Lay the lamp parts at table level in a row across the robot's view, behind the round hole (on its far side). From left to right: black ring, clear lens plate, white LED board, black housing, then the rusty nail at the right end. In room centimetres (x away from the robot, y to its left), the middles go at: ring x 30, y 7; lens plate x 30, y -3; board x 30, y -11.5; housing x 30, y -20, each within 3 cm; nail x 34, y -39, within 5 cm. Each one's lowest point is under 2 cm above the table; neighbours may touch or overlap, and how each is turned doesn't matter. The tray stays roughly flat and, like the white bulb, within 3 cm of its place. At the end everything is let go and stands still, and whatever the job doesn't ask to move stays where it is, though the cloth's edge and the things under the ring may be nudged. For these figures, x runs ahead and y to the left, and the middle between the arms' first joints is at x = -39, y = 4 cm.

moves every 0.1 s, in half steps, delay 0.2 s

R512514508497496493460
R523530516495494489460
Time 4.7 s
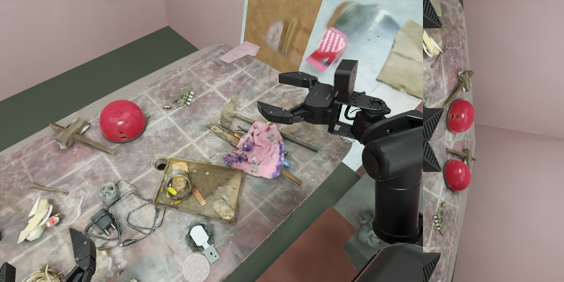C556 R528624378421526556557496582108e602654279 L416630286450526583585499552108e489660182

R537544527494492484460
R540550530491488482460
R545552533492490480460
R544552532492490480468
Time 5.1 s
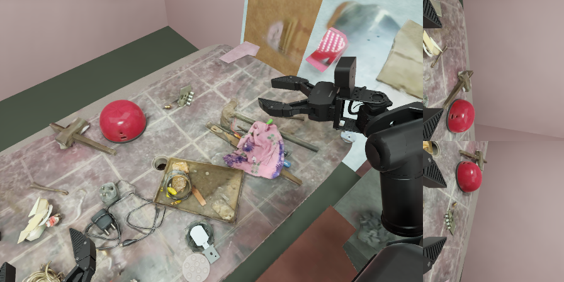C556 R533632381421536549551495586063e608651283 L416630286450526583585499552108e489660182

R543554529492488480480e560462533
R545552530492488480492e557458534
R546556531490490479500
R545554530489490480500
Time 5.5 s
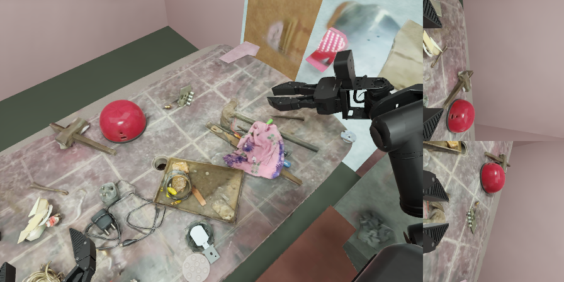C556 R543644388423551539542494591031e620643291 L416630286450526583585499552108e489660182

R543554529492488480500
R543554529492488480500
R543556529490488479500
R543556529490490479500
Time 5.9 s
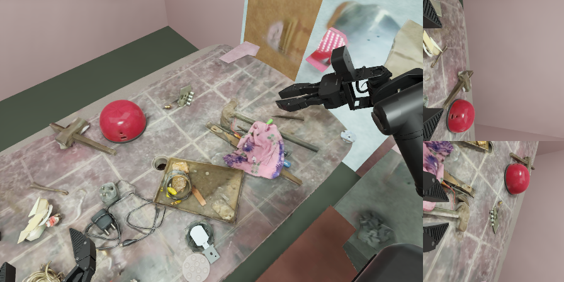C556 R551654394428563529533494594031e627635298 L416630286450526583585499552108e489660182

R543554529492490480500
R541552528491488482500
R526532518493492488500
R524528518495494489500
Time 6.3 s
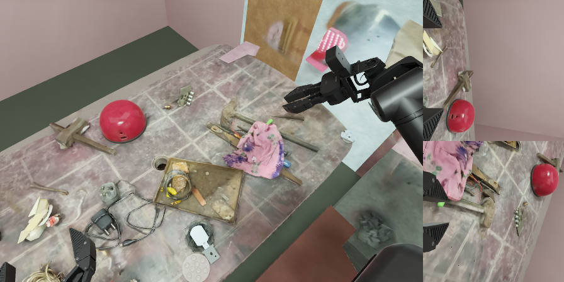C556 R559664399435573520526497597031e630628305 L416630286450526583585499552108e489660182

R522530517496492488500
R526532518495494487500
R515518510497496493500
R513514509496496495500
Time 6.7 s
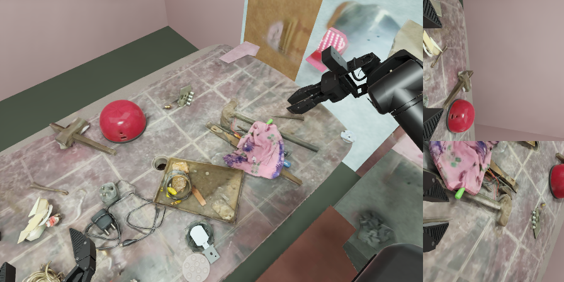C556 R563669402439578515521498598031e630624309 L416630286450526583585499552108e489660182

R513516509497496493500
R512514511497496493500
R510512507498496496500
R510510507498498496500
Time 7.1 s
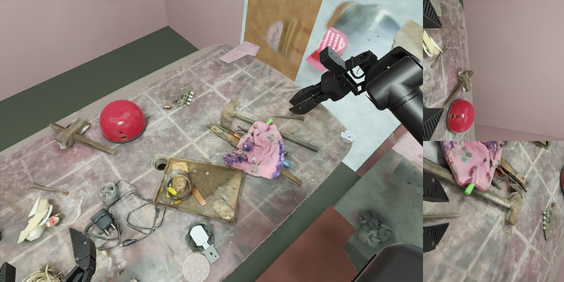C556 R565672404442580512519499598031e629621312 L416630286450526583585499552108e489660182

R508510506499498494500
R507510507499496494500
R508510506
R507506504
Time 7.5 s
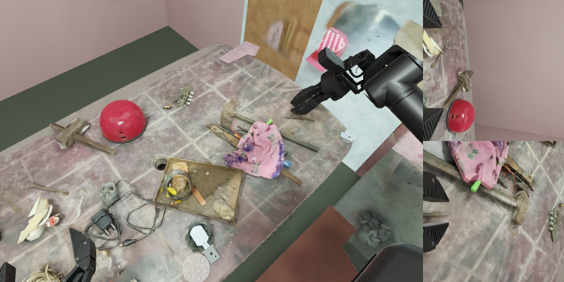C556 R567675405444582510517500599031e629619314 L416630286450526583585499552108e489660182

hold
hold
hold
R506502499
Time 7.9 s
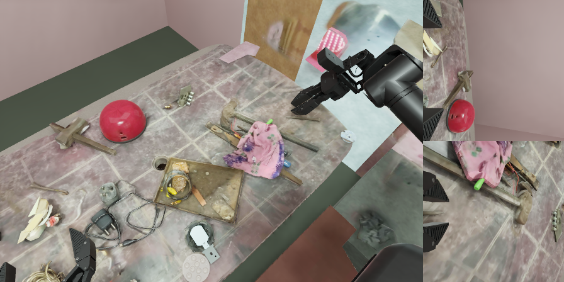C556 R568675406444582510517500599031e628619315 L416630286450526583585499552108e489660182

R508504498
R513508499
R513508499
R511508498
R511508498
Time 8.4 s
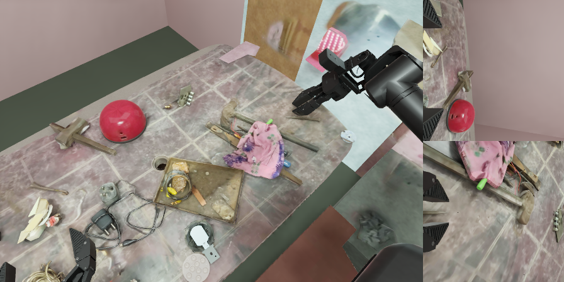C556 R570676406445583510516499599031e629619314 L416630286450526583585499552108e489660182

R512510496
R511510498498500499500
R511510498
R511510498
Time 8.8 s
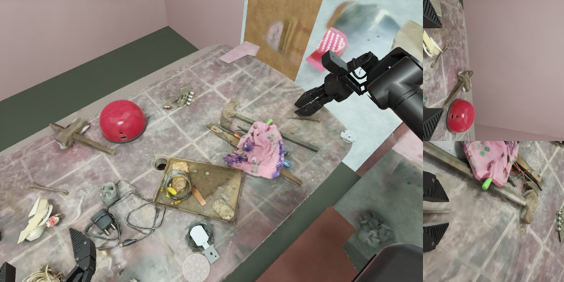C556 R572678405445583509516500599031e629619314 L416630286450526583585499552108e489660182

R511506498
R511508498
R511510498
R511510498
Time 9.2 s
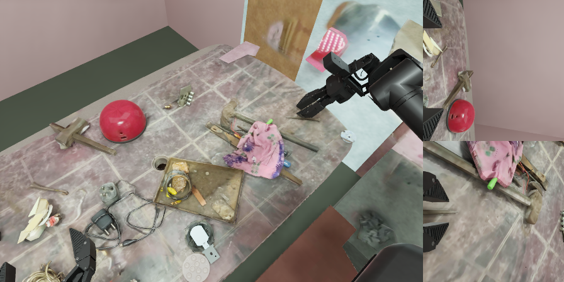C556 R574679405445583509516500599031e630619313 L416630286450526583585499552108e489660182

R511510498
R512510496500498500500
R509510497
R509512497
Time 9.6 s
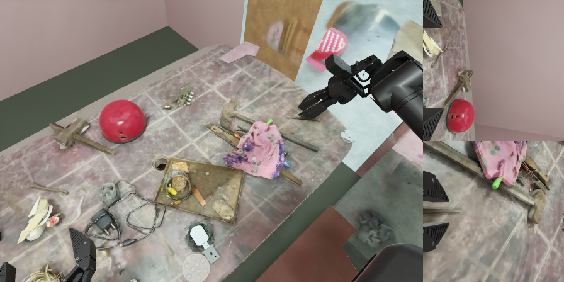C556 R576680405445583509515499599031e630619313 L416630286450526583585499552108e489660182

R508512496
R508512496
R507512497
R506516499
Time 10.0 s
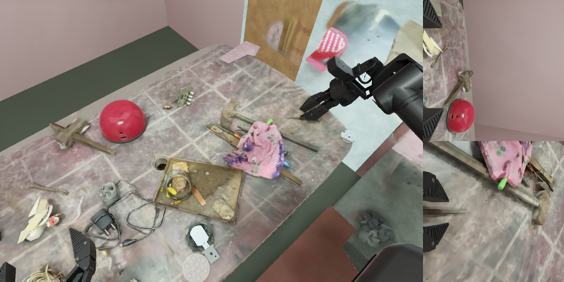C556 R578682405445583509515499599031e630620312 L416630286450526583585499552108e489660182

R504514498
R504514498
R504516498
R504516498
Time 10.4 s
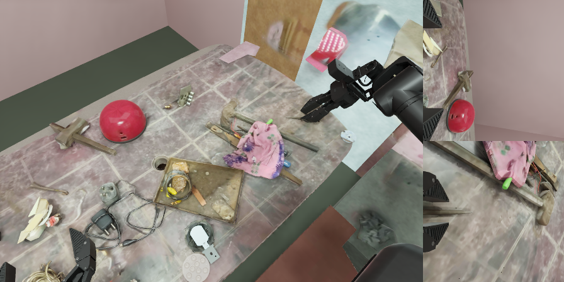C556 R579685404445583509515499599031e630620312 L416630286450526583585499552108e489660182

R501514498
R498510499
R498510499
R499512497
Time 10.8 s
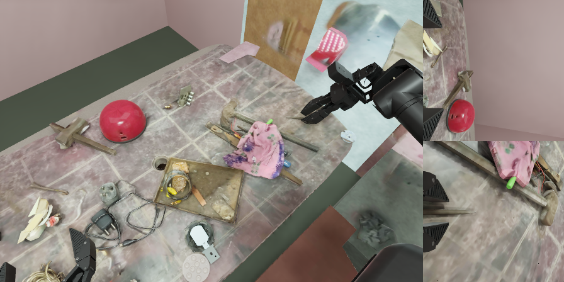C556 R579686404445583509515499599031e630621312 L416630286450526583585499552108e489660182

R499516497
R500500500
R500500500500500500500
hold
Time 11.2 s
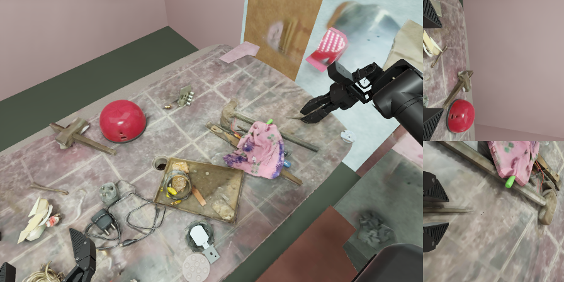C556 R579686405445583509515499599031e630621312 L416630286450526583585499552108e489660182

hold
hold
hold
R500502500500500500469
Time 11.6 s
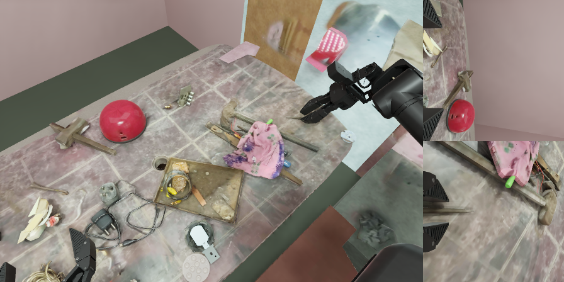C556 R579686405445583509515499599031e630621312 L416630286450526583585499552108e489660182

R500502500500500500469
R500502500500500500478
R501502498500500500490
R501502498500500500490
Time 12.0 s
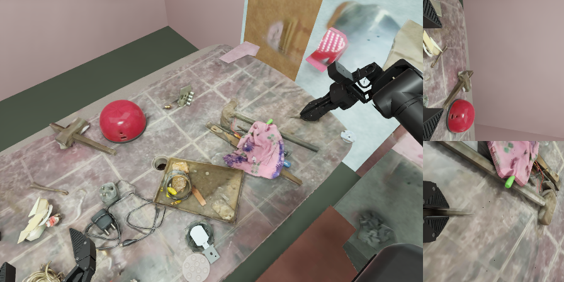C556 R579686405445583509515499599011e630621312 L416630286450526583585499552108e489660182

R501502498500500500490
R497490501
R494476501
R492460502
R491446506
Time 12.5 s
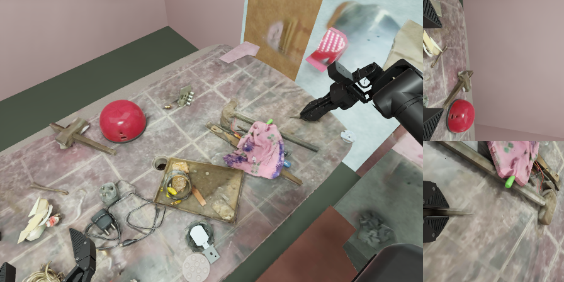C556 R579685405445583509515499599011e630620312 L416630286450526583585499552108e489660182

R489444505
R489444505
R492464504
R498482503
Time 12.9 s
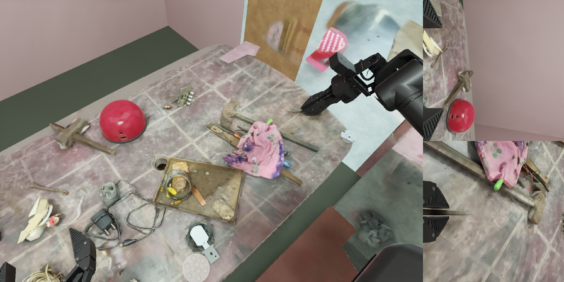C556 R577675405445583509515499599011e631618313 L416630286450526583585499552108e489660182

R497492501
R497492501
R497492501
R497492501
R499494502
hold
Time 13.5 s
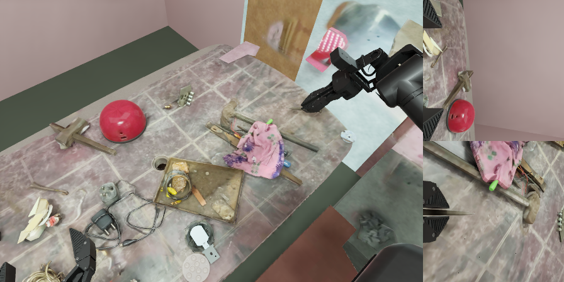C556 R576674405445583509515499599011e631618313 L416630286450526583585499552108e489660182

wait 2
R482492509500510500490
R463486516499520502490
R439484522501524503490
R430490525501528503490
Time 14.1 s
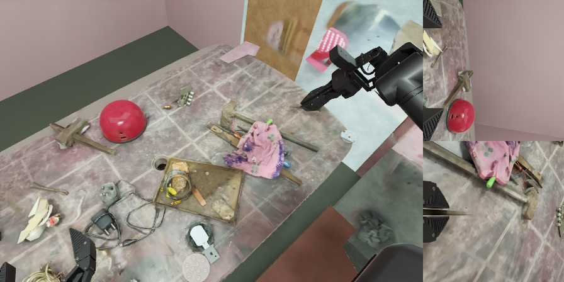C556 R573672408446583515525499597011e629618314 L416630286450526583585499552108e489660182

R449492514501516503490
R448494513499514504490
R441500523501522503490
R448498513501512503490
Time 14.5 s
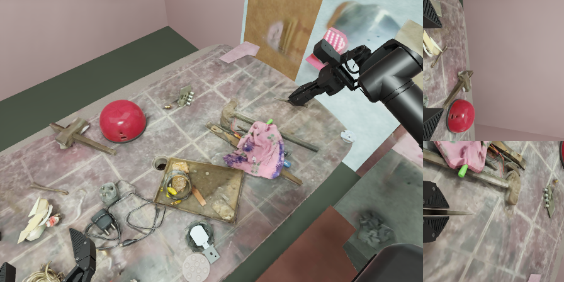C556 R563671412448582523540500592011e623621317 L416630286450526583585499552108e489660182

R447496515501514503490
R442500526501524503490
R445498513499514504490
R446496516501516503490
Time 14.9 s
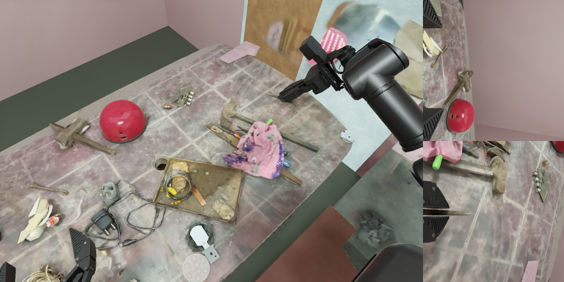C556 R554671416450582529551500586011e616624320 L416630286450526583585499552108e489660182

R442498526499526502490
R444500511499514504490
R446494516501516503490
R444498525501526503490
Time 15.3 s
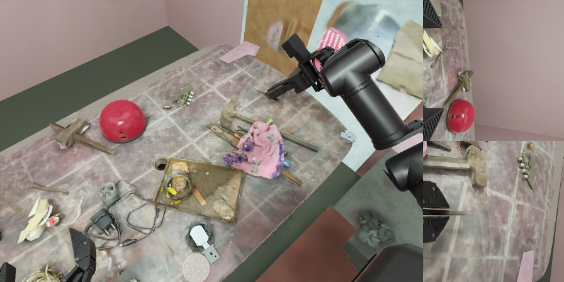C556 R544671419452581535561501580011e604627323 L416630286450526583585499552108e489660182

R443496512499514504490
R445498513499516504490
R443498527499526502490
R443498510498514503490
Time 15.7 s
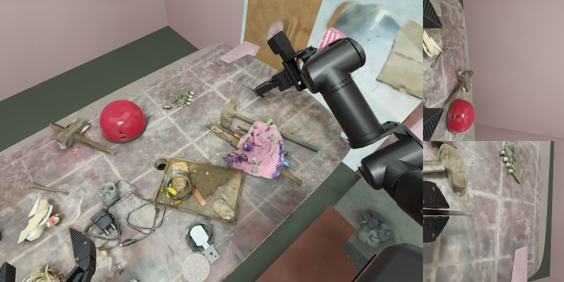C556 R537671424459581542572501569011e591629324 L416630286450526583585499552108e489660182

R445494513501516503490
R444500525501526503490
R440498510498514506490
R445494513499516504490
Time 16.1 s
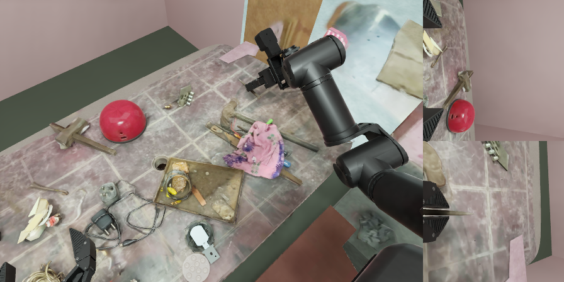C556 R526671428465580548582502557011e576628325 L416630286450526583585499552108e489660182

R444498525501526503490
R438498509498514506490
R443500512499516504490
R446506526499528502490
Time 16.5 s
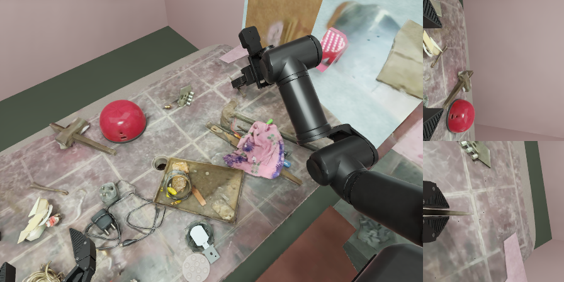C556 R516671431468580552588504547012e561624324 L416630286450526583585499552108e489660182

R439506507497516505490
R454514503498508506490
R472530513502510501490e493480507
R473528501e499486509
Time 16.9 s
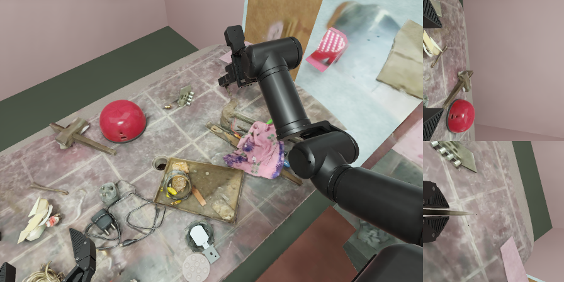C556 R508673435476579556594505533012e551617324 L416630286450526583585499552108e489660182

R489524502
R497524508
R494530501
R497518501
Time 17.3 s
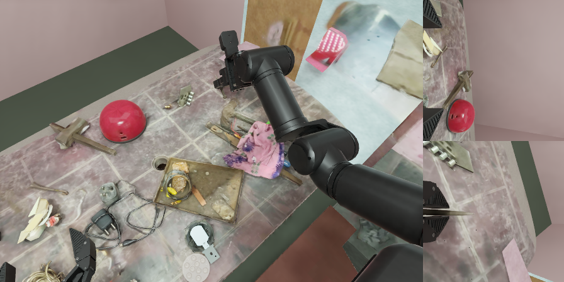C556 R505678436476579556595506532012e551616325 L416630286450526583585499552108e489660182

R499512502
R498512503
R499516502e513496509
R499514502e515496510
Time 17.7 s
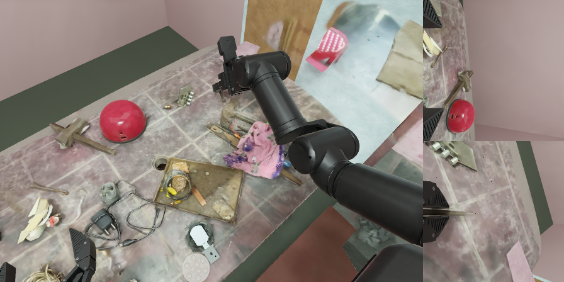C556 R504682436476579556595506532012e551615325 L416630286450526583585499552108e489660182

R508516503
R503518499
R500512500
R500506500
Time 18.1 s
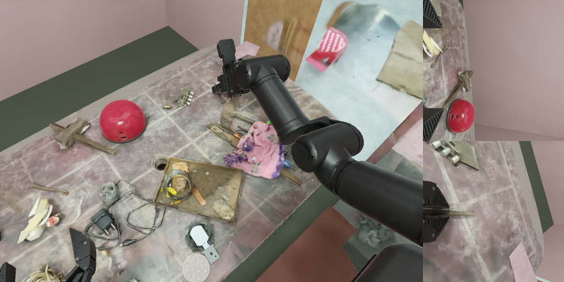C556 R504685436476579556595506532012e553615326 L416630286450526583585499552108e489660182

hold
hold
hold
R500502500498500499520
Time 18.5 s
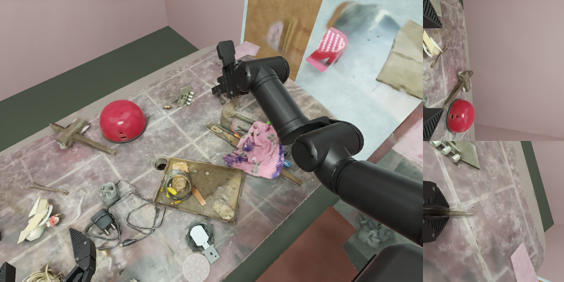C556 R503685436476579556595506532012e553615326 L416630286450526583585499552108e489660182

R500502500498500499520
R502500501500500500517
R502498501500500500507
hold
hold
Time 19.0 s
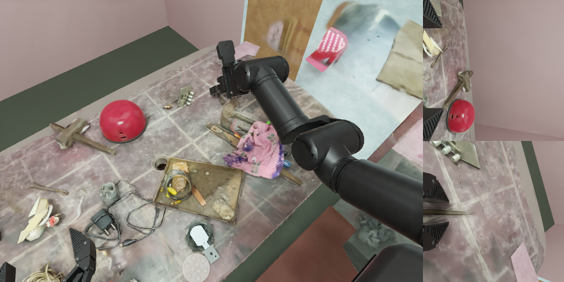C556 R504686436476579556595505532030e553614327 L416630286450526583585499552108e489660182

hold
hold
R503478492
R507454483
R509436472
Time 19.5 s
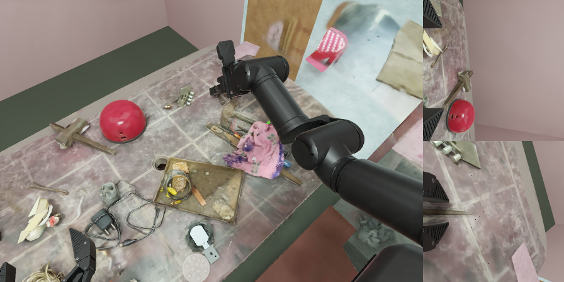C556 R504684435477580555595505532030e553616326 L416630286450526583585499552108e489660182

R511436462
R507462476
R498488492e509512497
R498504496e509506501
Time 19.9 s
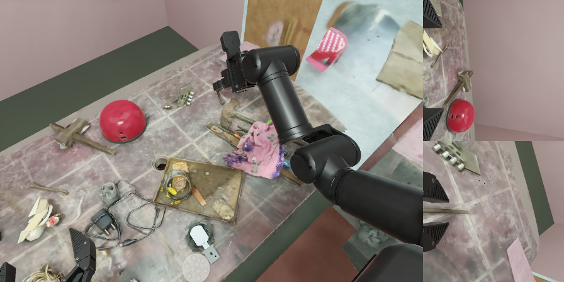C556 R507672430477579556595505532030e553621323 L416630286450526583585499552108e489660182

R504502501
hold
hold
hold
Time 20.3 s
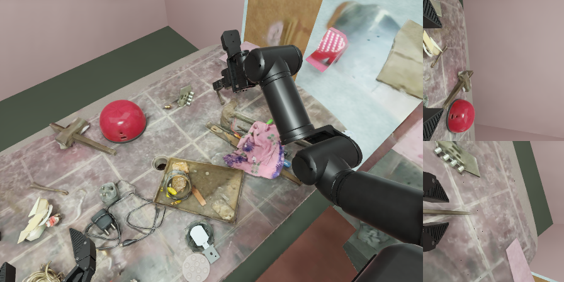C556 R507673430477580556595505532030e554622322 L416630286450526583585499552108e489660182

hold
hold
hold
hold
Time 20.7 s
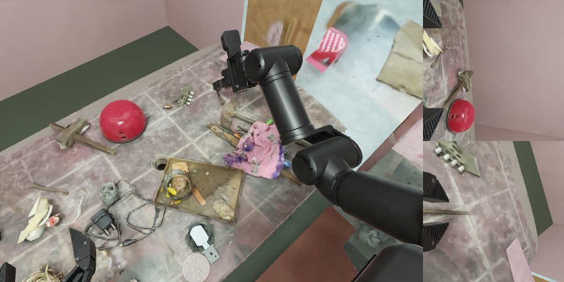C556 R506673430476580556595506532030e555622322 L416630286450526583585499552108e489660182

hold
R517494492499496497533
R537486484496490495533
R560482483494486491525
R573482482493486488509
R548490489497492493500
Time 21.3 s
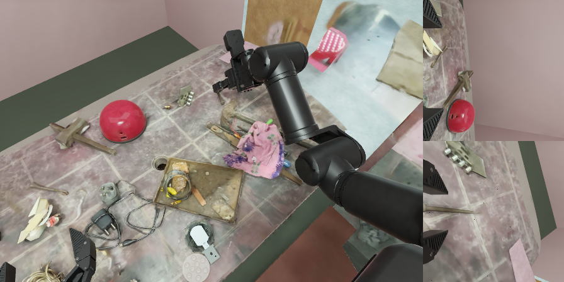C556 R512671426475582551592504538060e559623323 L416630286450526583585499552108e489660182

R548494489497492493500
R557498476493488493500e595494528
R554494491498494492500
R565500486497492491500e594482525
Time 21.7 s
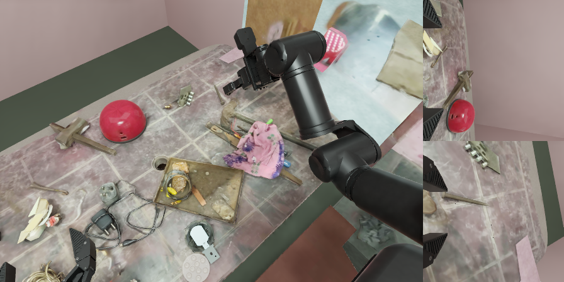C556 R520669422474585546589503545062e570624327 L416630286450526583585499552108e489660182

R573502477494488491500
R565504493497494491500
R557504488497492491500
R558502474494486491500
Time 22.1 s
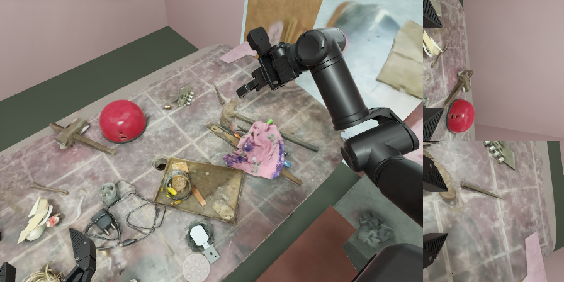C556 R532669419476587543587499550062e586620331 L416630286450526583585499552108e489660182

R559500492497494491500
R554502488497492491500
R558504474494486491500e567464504
R556500489497492491500
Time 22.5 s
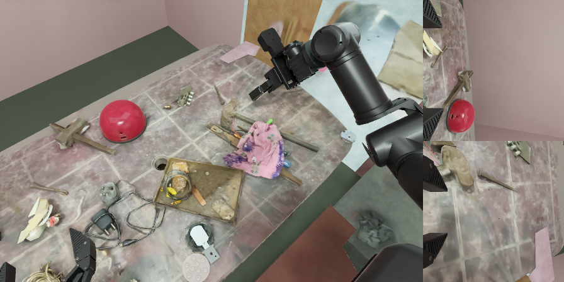C556 R539669414476590537582499557062e597616332 L416630286450526583585499552108e489660182

R556502489497492491500
R557502476493488493500
R554498488496494492500
R552500484496492492500e552452499
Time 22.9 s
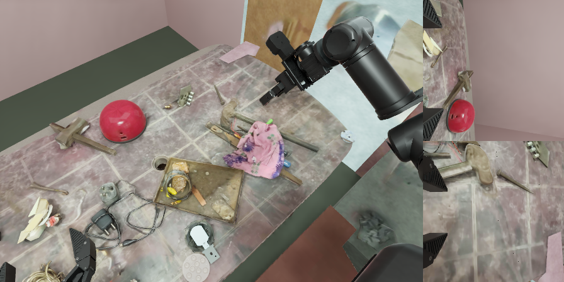C556 R551669411478592531577497564062e608609332 L416630286450526583585499552108e489660182

R560502476494486491500e567438494
R562498491498492489500
R553500485497492491500
R557500476493488493500
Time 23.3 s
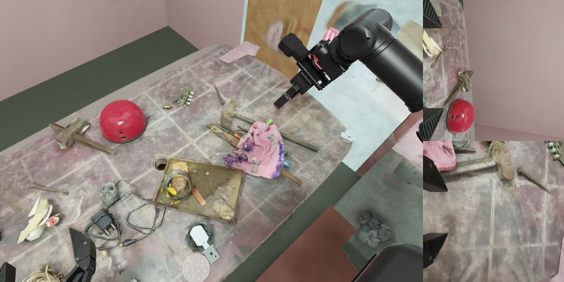C556 R560669407480594527573495569062e617602331 L416630286450526583585499552108e489660182

R553498490497492493500e537454491
R552502487497492491500e536454490
R563502475494488491500
R549496488497492493500
